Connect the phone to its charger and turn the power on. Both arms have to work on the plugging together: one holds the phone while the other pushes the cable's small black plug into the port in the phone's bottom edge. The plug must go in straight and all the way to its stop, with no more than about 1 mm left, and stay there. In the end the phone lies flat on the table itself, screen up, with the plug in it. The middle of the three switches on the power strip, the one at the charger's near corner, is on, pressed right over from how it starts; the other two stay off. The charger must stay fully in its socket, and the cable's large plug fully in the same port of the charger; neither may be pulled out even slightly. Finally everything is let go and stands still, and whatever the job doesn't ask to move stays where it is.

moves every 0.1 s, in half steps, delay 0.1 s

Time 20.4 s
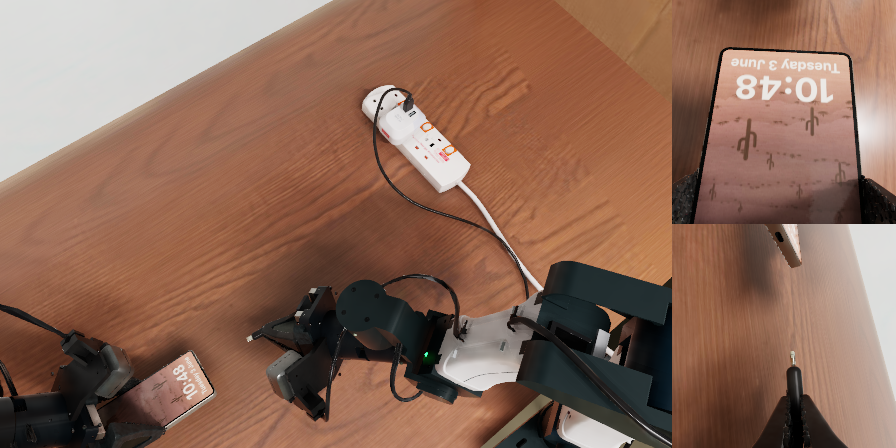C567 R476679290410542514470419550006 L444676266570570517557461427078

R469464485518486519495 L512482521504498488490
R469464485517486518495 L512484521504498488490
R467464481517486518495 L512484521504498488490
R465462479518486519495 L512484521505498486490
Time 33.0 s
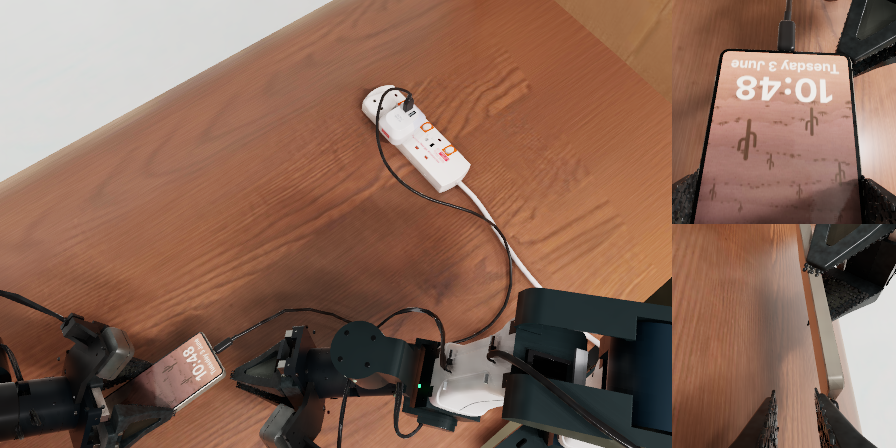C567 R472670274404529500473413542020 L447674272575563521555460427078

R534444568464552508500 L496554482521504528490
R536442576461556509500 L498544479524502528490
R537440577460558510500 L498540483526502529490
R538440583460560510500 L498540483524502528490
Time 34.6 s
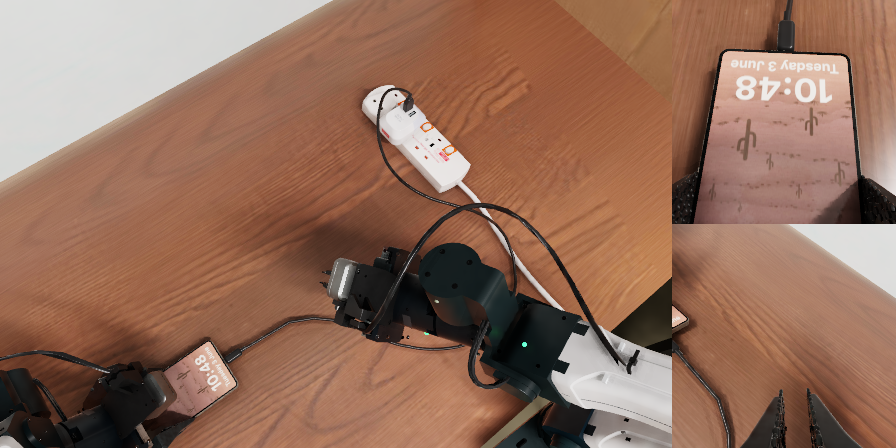C567 R499658304419544539525466590013 L447693271559569543559499420078

R552458584479536515500 L495518486494500505522
R549460579483534512500 L495518486495500504515
R550458577483534512500 L494516488495500504500
R556460582482536511500 L493514490495500504500
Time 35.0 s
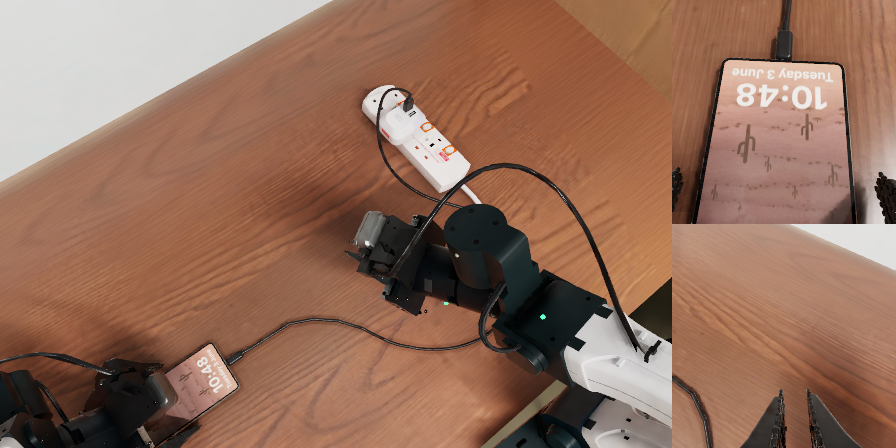C567 R506657312424548543538480590013 L448693270559569542559499419099

R553462577484534511500 L493512492495500504500
R554466578483534510500 L494500498
R559474581478534509500 L495486504
R554474578482532507500 L493478510
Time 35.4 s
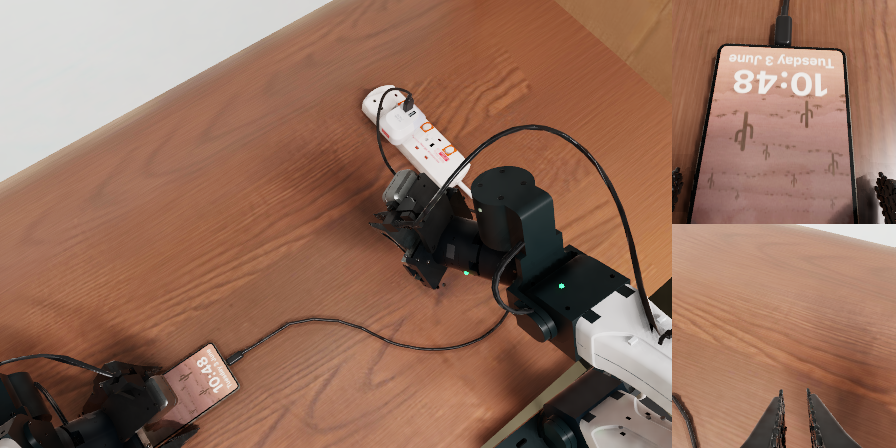C567 R516656323429553547553496585013 L447694269558571540559497419099

R557472577482532507495 L488460513
R562472581481534506495 L481444516
R560472577486532505500 L481442516506500505500
R560474577486532505500 L468424506510500507500
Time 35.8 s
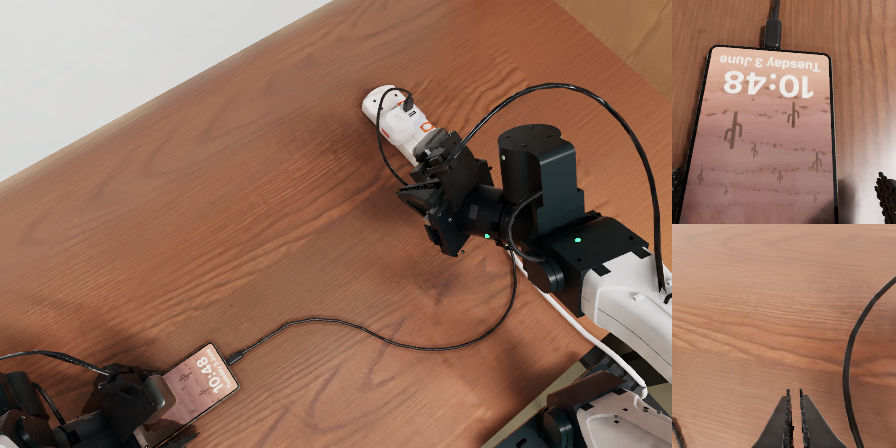C567 R522655330433558547562507578006 L447692268560571538559493420099

R564476578482534504500 L462408494510500507500
R563478576483532502500 L458408493513500510500
R563478576484532501500 L456408489516502512500
R566478576484532501500 L459408482514504511500
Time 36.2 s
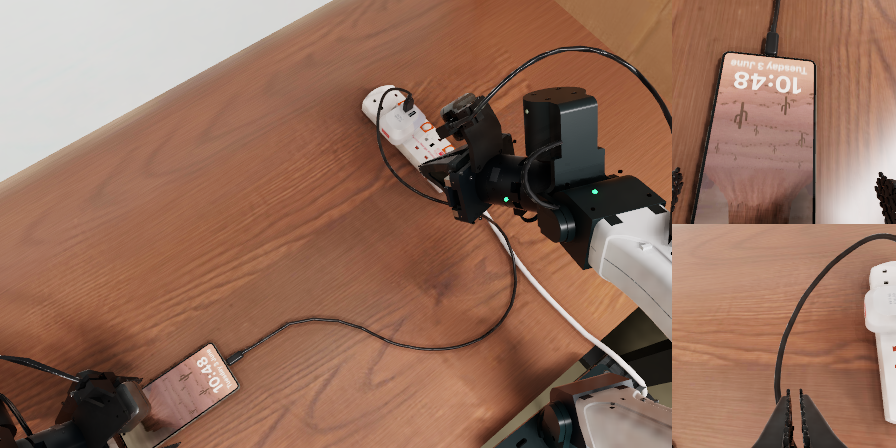C567 R529654338437563546570519569006 L443682264560570538560491421099

R569480578484534501500 L455406479514504511500
R574480582483536500500 L464428495515504514500
R580482584480538500500 L477452508515504514500
R573482576484534498500 L490468510510504510500
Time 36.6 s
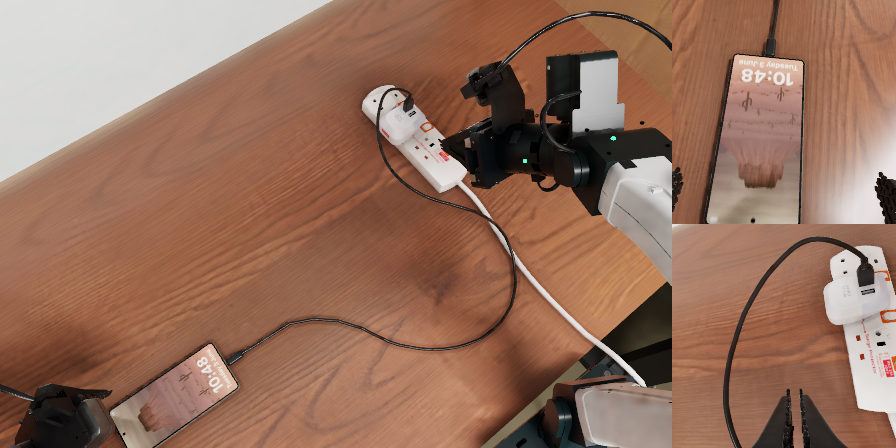C567 R537654348442569544578530555006 L438674260559570539560494420099

R569492578481536498494 L494470508507502508500
R565502583476538499494 L494470508507502508500
R561518593471542499500 L493470510508502506500
R557530595470546497500 L493472510508500506500
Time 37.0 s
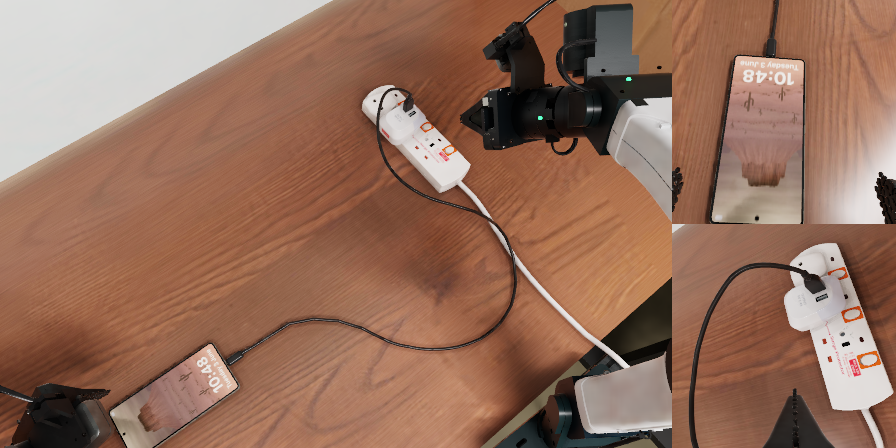C567 R543656360446575538583542536000 L438672261558571540559497420099

R552538591468548496500 L495482506
R553542589468550493500 L500492503
R538552576472546491500
R526556562479540492500
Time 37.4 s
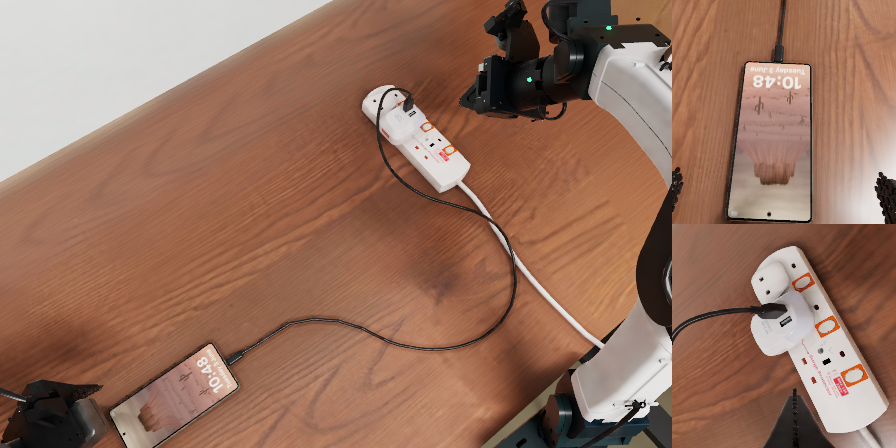C567 R544663369450580533587548515000 L437670261557571541559499419099

R523550547484534491500
R513540540490526490500
R513530537496522489500
R514526535500520487500
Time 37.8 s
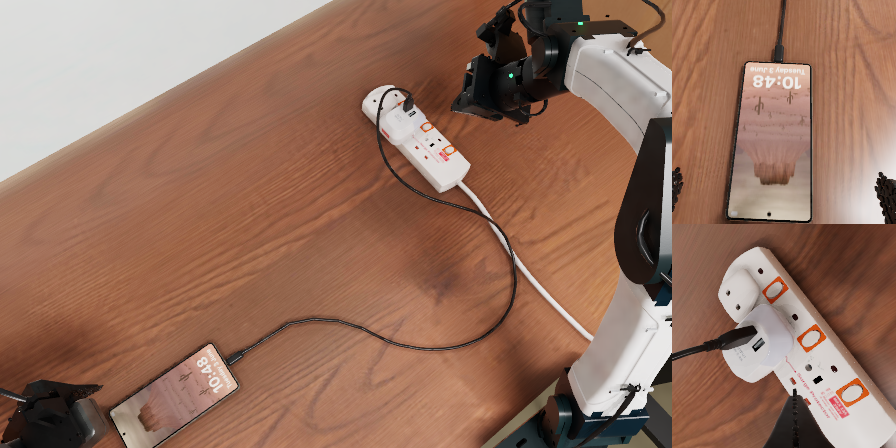C567 R542671372452583528587549501000 L437670261557571541559499419099

R518522533501518488500
R522520531501516488500
R523520529501516488500
R523518529502514487500
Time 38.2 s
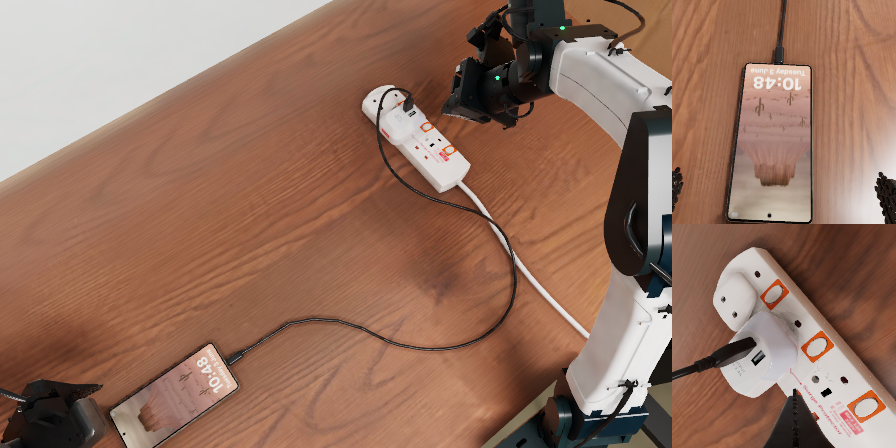C567 R540675373453584527587550497000 L437670261557571541559499419099

R523516529502514487500
R523516529502514487500
R525514531504514488500
R527508530507512488500
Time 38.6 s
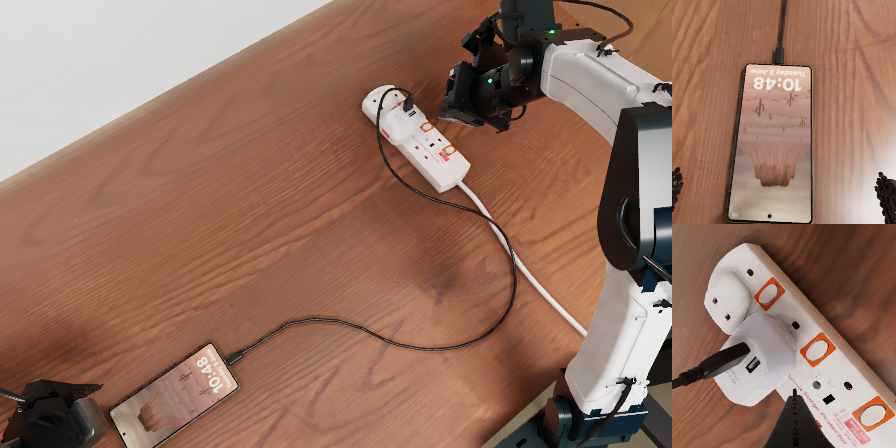C567 R539677373453585526587549495000 L437670261558571541559499420099

R531504528507512488500
R531502525505510486500
R531504525505510486500
R531502525505510486500
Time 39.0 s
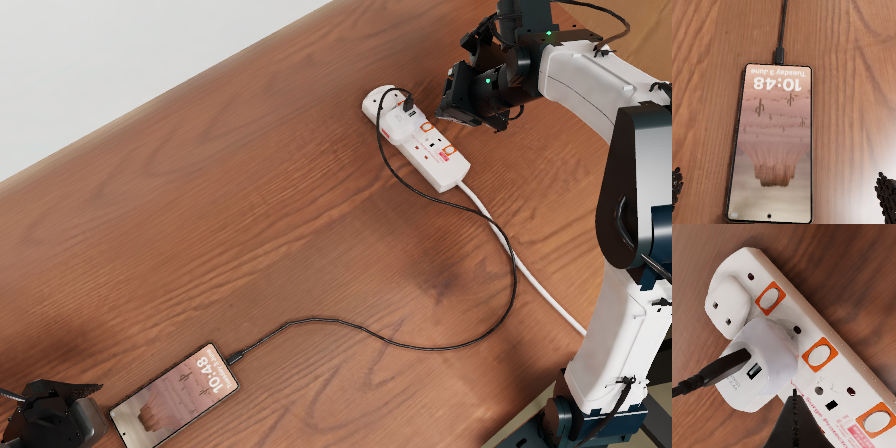C567 R539677373453584527587550494000 L437670261558571541560499420099

R531502525505510486500
R529502521506508489500
R524502515504506491500
R513502510502504494500
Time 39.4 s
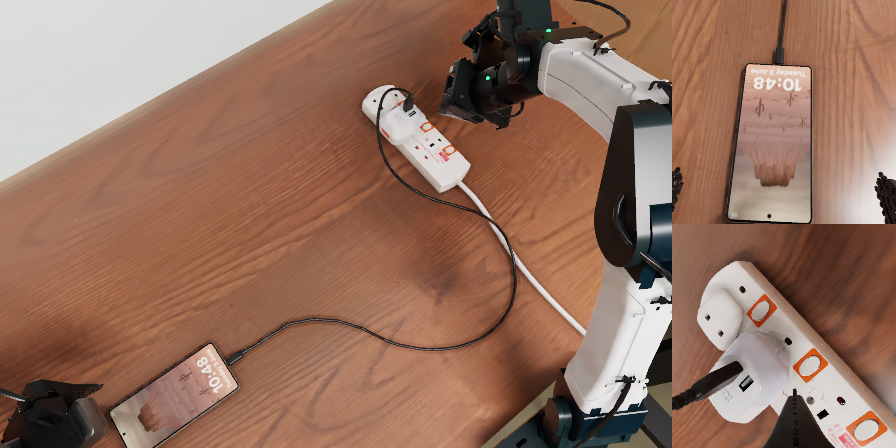C567 R540678375458586529589546493000 L437670261558571541560499420099

R510500507
R506498505
R504498501
hold
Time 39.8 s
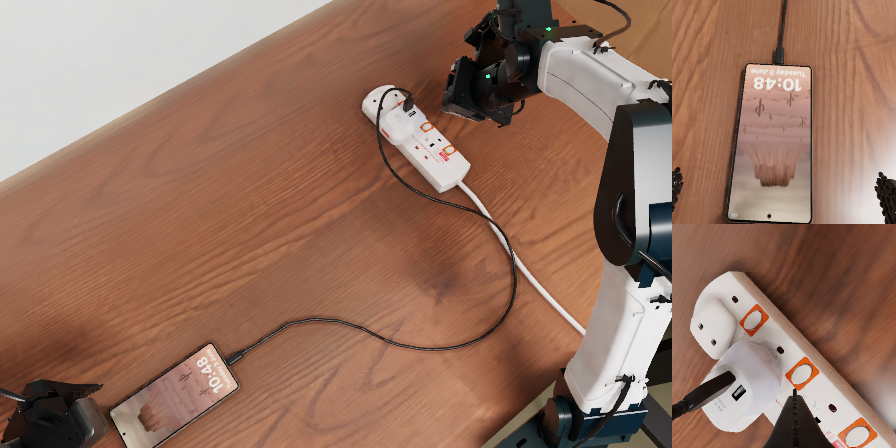C567 R541678376460587530590544493000 L437670261558571541560499420099

hold
hold
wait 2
R491514496
R484524491499498502500
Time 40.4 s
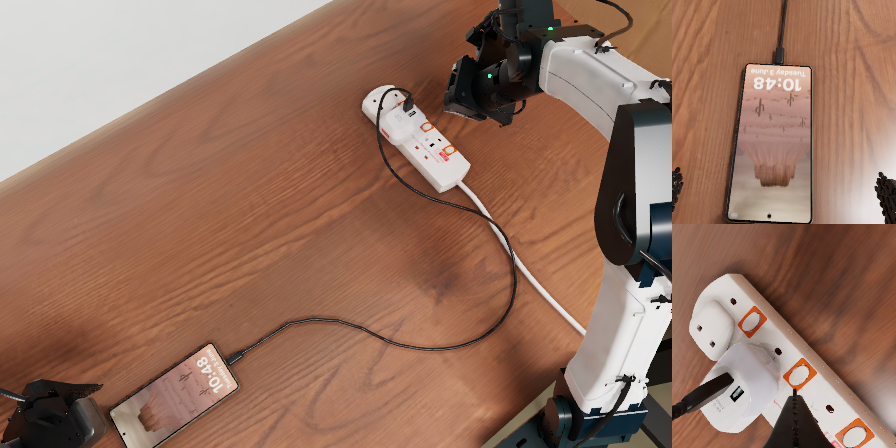C567 R542678377460586531589544492000 L437670261558571541560499420099

R480534487
R481544476494496501500
R480544473493496500500
R480540473493496500500
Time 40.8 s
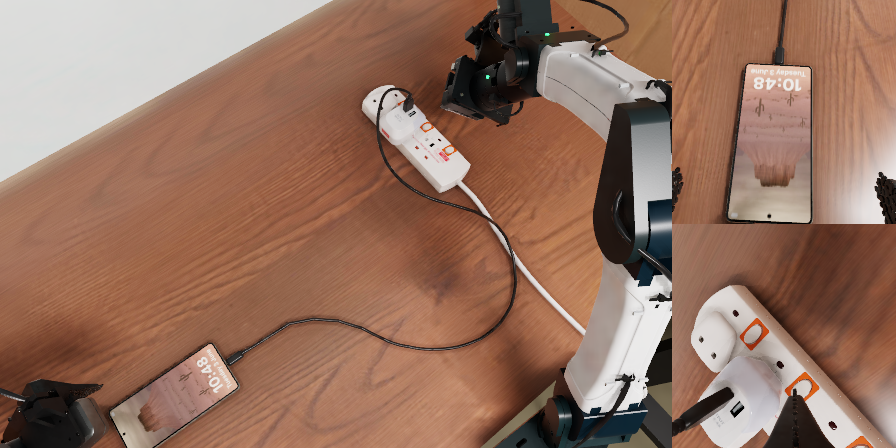C567 R541680378459585533589545493000 L437670261558571541560499420099

R479536477493496500500
R482538477493496500500
R482540477493496500500
R481540476493498500500
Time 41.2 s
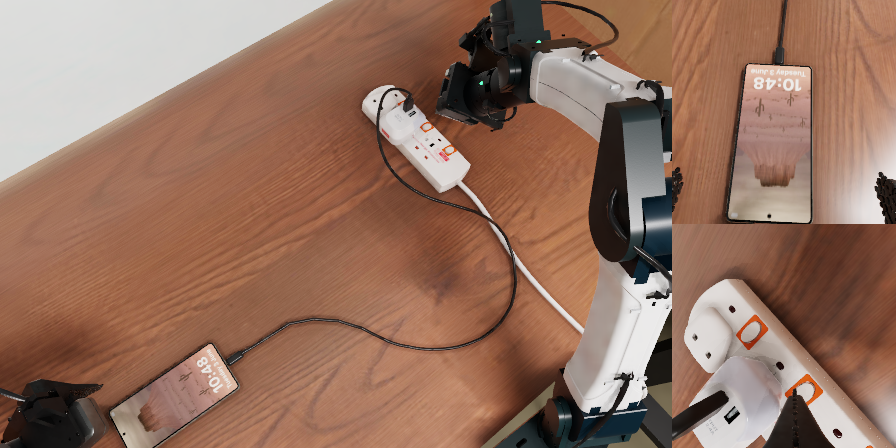C567 R539683378459585533589545494000 L437670261558571541560499420099

R483534475493498500500
R488528476491498498500
R491524478492498497500
R490522480494498498500
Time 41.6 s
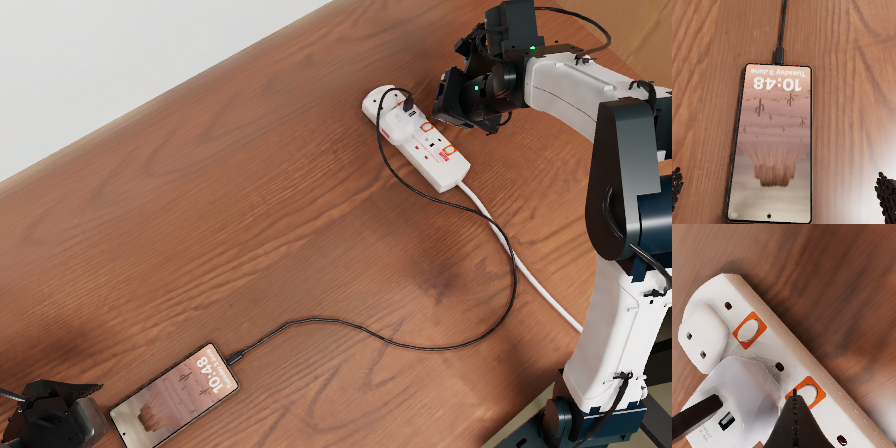C567 R539684377459585533589545494000 L437670261558571541560499420099

R490520480494498498500
R490520480494498498500
R493518482494498498500
R498512489
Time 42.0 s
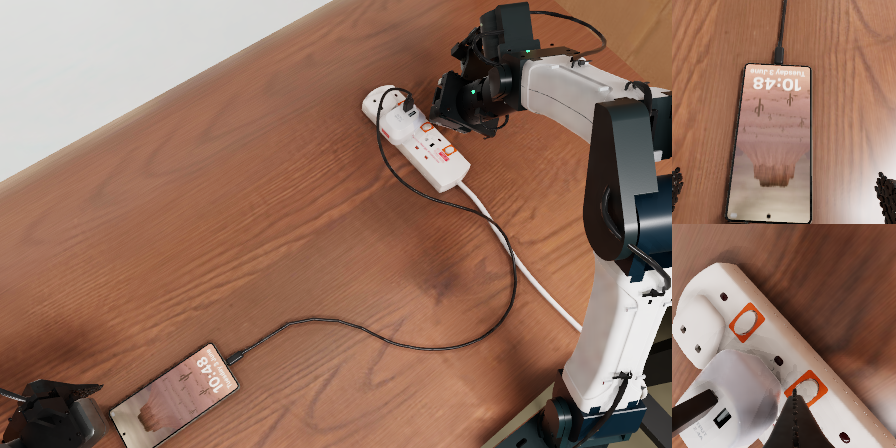C567 R537686375459586530589545494000 L437670261558571541560498420099

R502508494
R501504496
hold
hold
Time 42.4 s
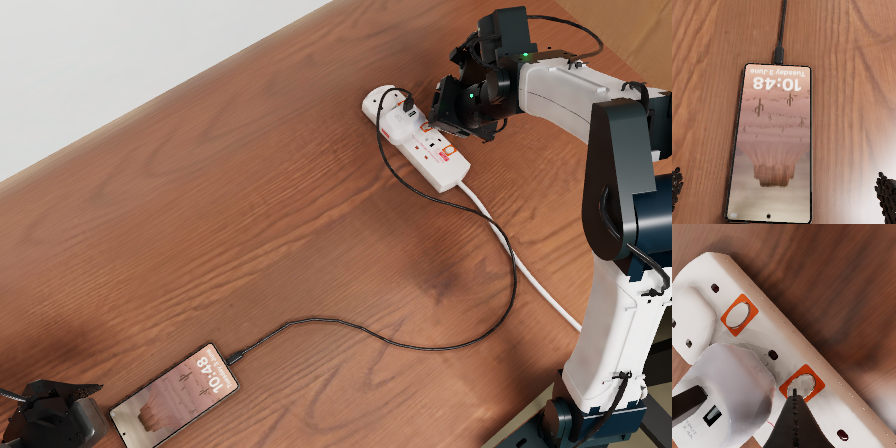C567 R538687375459586530589544493000 L437670261558571541560498420099

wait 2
R494506501
R490514503
R492518501
R496518502
R500516500
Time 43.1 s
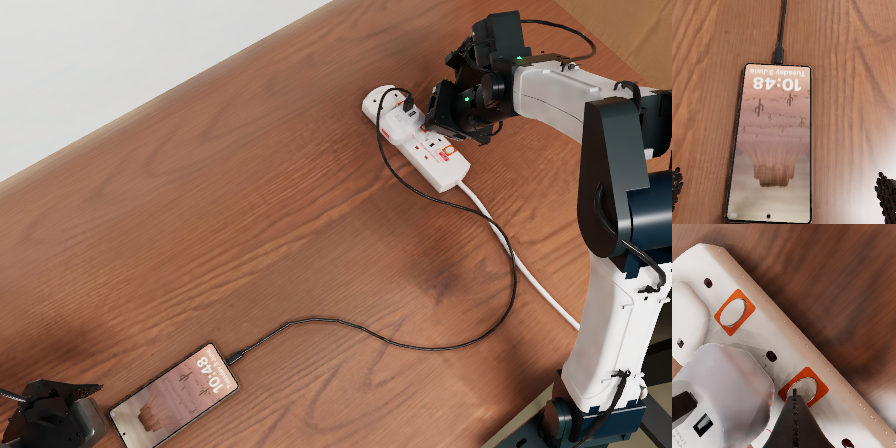C567 R536689374459587529590544494000 L437670261558571541560498420099

R501516498
R502520494
R504524488
R504522488
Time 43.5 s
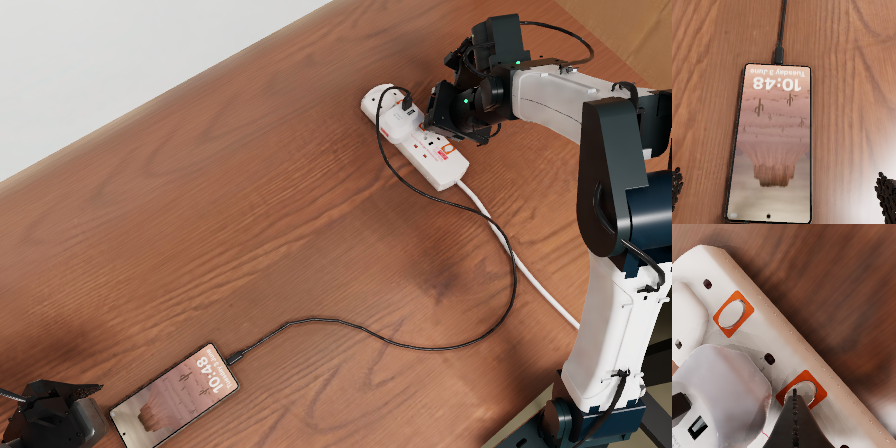C567 R536689375458585531589545495000 L437670261558571541560498420099

R505522486
R504502491494502498500
R501482496
R511460496
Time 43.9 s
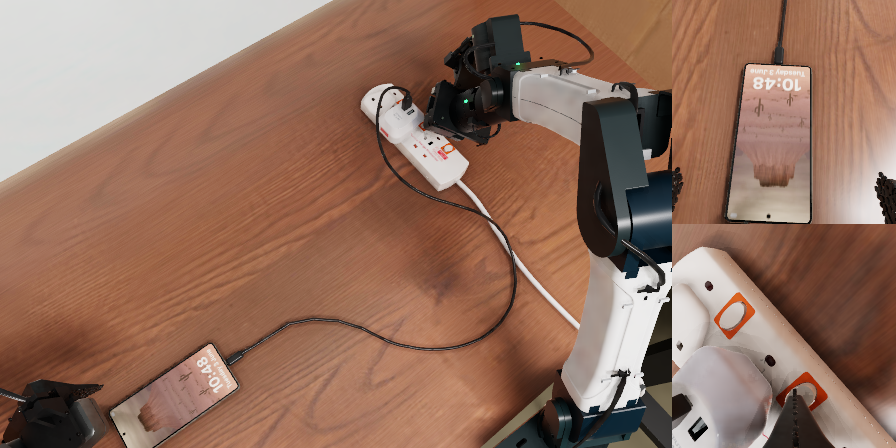C567 R536689375459586530589545495000 L437670261558571541560498420099

R520442497
R533420502504500501515
R542402511512498501515
R533404527519498504511
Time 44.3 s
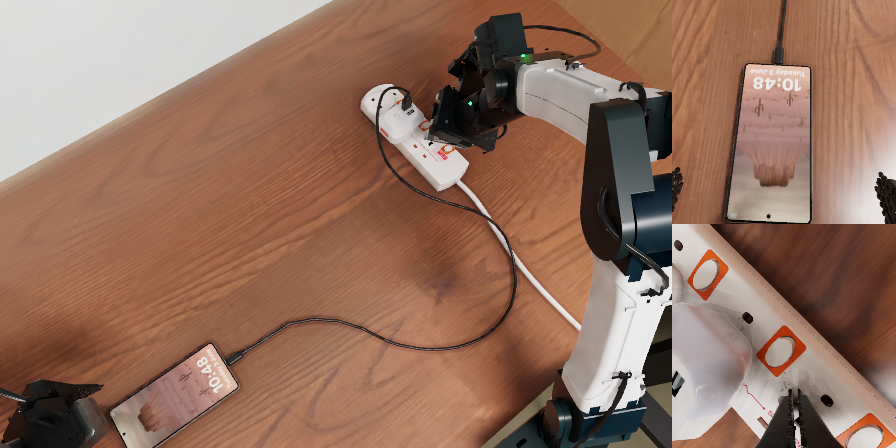C567 R540688369461590521590542488015 L437670261558571541560498420099

R515412536524496505500
R500430530521496505500
R498442523516496505500
R498444523516496505500
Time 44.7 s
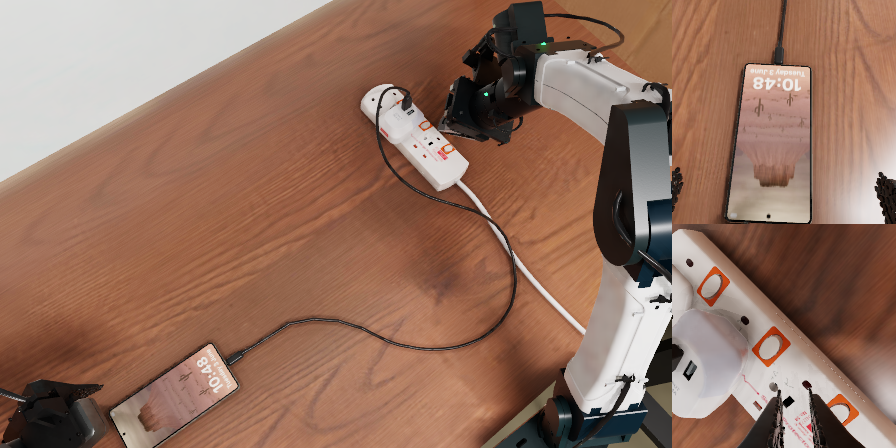C567 R542684370461589524590542489015 L437670261558571541560498420099

R498442523516496505500
R499448522515498504500
R502464514510498503500
R504486505
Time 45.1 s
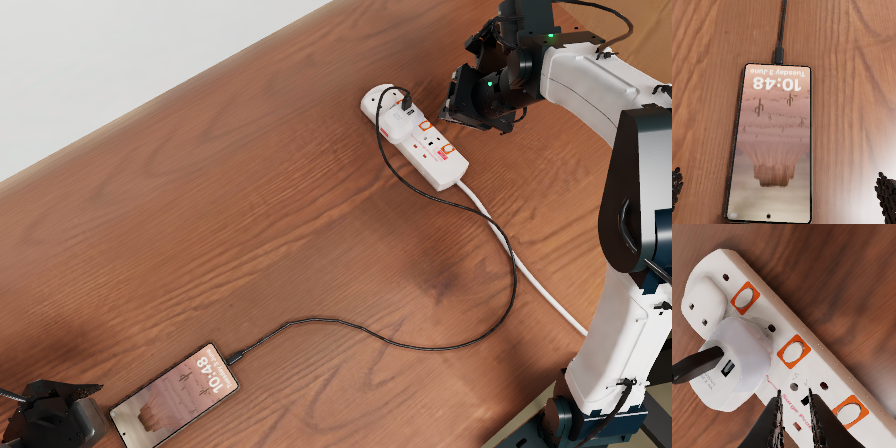C567 R541676373459586530589544494015 L437670261558571541560498420099

hold
R500504500
R498504499
R500504500
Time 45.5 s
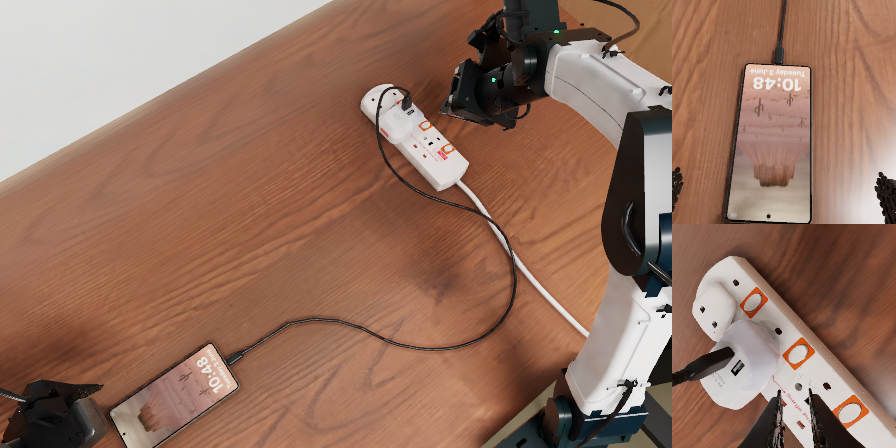C567 R542676373459586530589545495015 L437670261558571541560498420099

R500504500
R500504500
R500504500
R500504500
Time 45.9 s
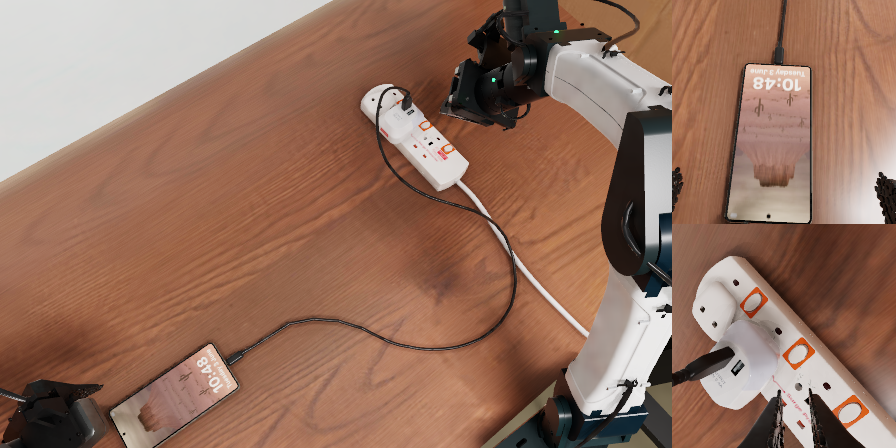C567 R542676373459586530589545495015 L437670261558571541560498420099

R500504500
R500504500
R500504500
R500504500
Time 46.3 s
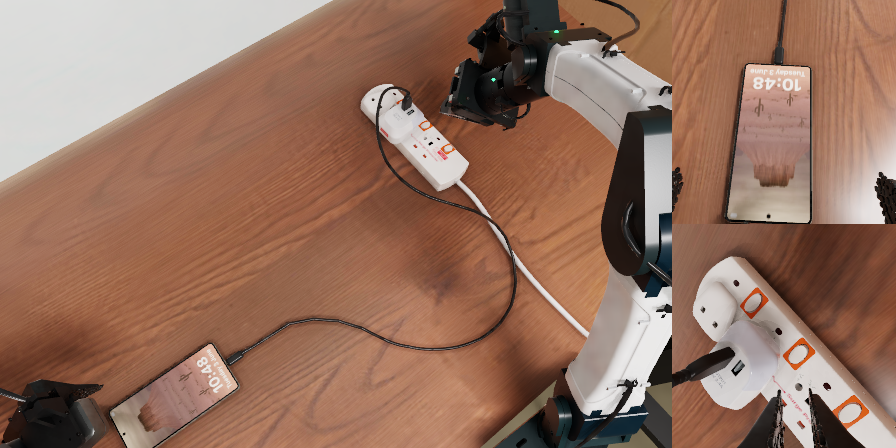C567 R542676374459586530589545495015 L437670261558571541560498420099

R500504500
R500506500
R500506500
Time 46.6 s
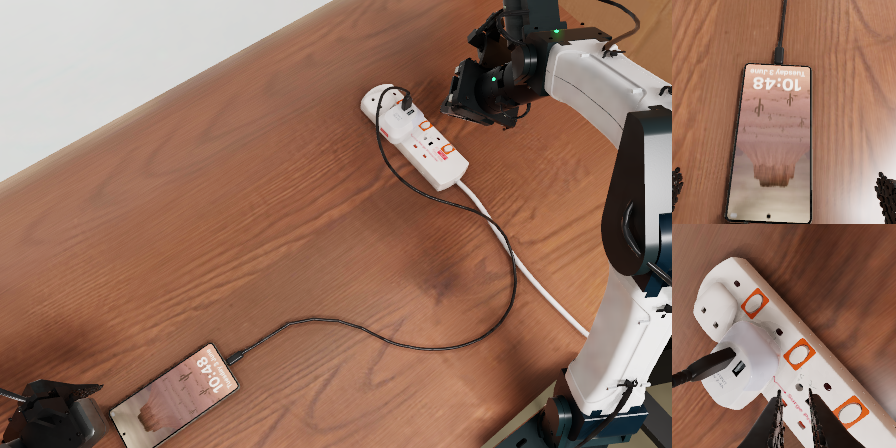C567 R542676374459586530589545495015 L437670261558571541560498420099

R500506497
R500506497
R500506497
R500506497
R500506497
done
